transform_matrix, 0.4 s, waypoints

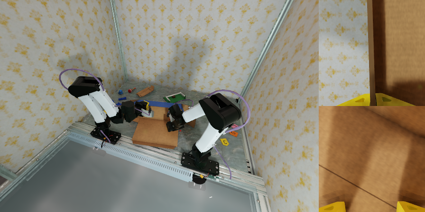R 204 -99 16, 40 32 -86, 63 -78 0, 39. L 231 93 159, 96 -28 -6, -7 -1 -100, 2. Camera -395 -209 710, 73 25 -64, 32 -95 0
right matrix: 0.671 0.625 0.398 0.204 0.535 -0.780 0.324 -0.099 0.513 -0.004 -0.858 0.016; gripper: 0.039
left matrix: -0.274 -0.067 0.959 0.231 -0.961 -0.009 -0.275 0.093 0.027 -0.998 -0.062 0.159; gripper: 0.002

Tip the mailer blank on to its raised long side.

right matrix: 0.684 0.625 0.375 0.166 0.544 -0.780 0.308 -0.115 0.485 -0.007 -0.874 0.031
left matrix: -0.295 -0.070 0.953 0.230 -0.955 -0.001 -0.296 0.090 0.022 -0.998 -0.066 0.159; gripper: 0.000
